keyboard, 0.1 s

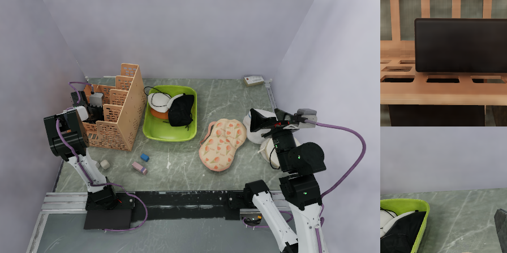R 264 527 384, -15 -20 97, 96 20 19, 90. L -434 931 595, 7 81 58, 99 -1 -11, 86. Camera 957, 3 85 52, 100 -4 0

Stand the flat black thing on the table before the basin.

L> x41
